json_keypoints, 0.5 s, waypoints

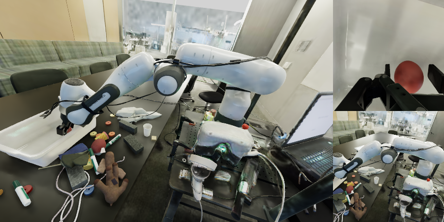R 824 196 23, 38 7 -92, -29 96 -5, 57. Camera 193 562 563, 17 -84 -52, -95 -28 15
{"arm": {"points": [778.2, 188.7, 133.8, 835.1, 159.9, 25.2, 813.2, 233.1, 21.3]}}

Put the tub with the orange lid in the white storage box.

{"arm": {"points": [779.4, 181.3, 133.6, 833.0, 154.4, 22.9, 812.0, 227.7, 21.2]}}
